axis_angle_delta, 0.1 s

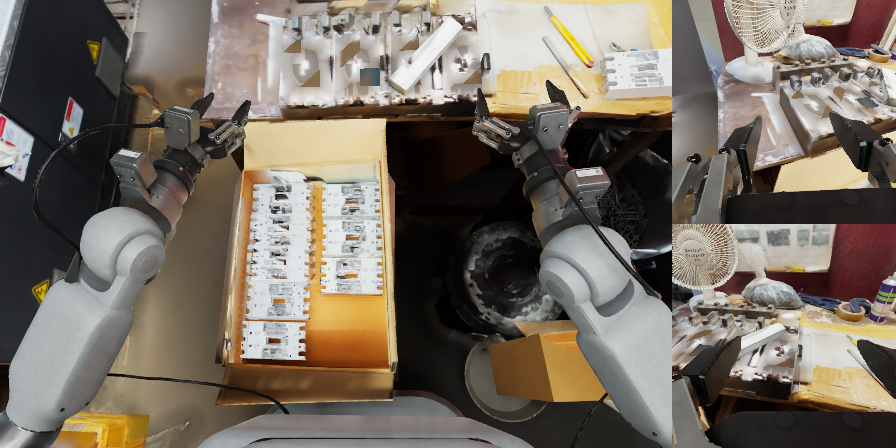R 545 -222 194, 96 11 -24, 12 -99 2, 100. L 548 213 157, 88 -30 -36, -28 -95 11, 60. Camera 134 4 846, 29 5 -96, 1 -100 -5

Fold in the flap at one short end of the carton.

left position: 1.0 2.0 -1.6; rotation: -0.27 0.60 -0.75 8.0; gripper: 1.9
